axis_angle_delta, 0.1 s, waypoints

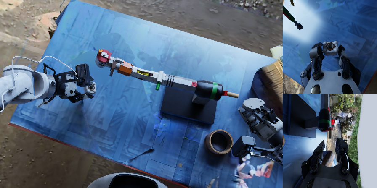R 458 -292 201, 70 65 -28, 39 -2 92, 35. L 468 220 75, 32 -61 -72, -94 -32 -14, 48. Camera 232 -15 857, 30 5 -95, 17 -98 0

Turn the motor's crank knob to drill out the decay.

right position: 0.0 -0.1 0.0; rotation: 0.78 0.01 -0.63 0.3; gripper: 3.4
left position: 5.2 0.1 0.8; rotation: -0.90 -0.42 0.14 11.0; gripper: 0.2
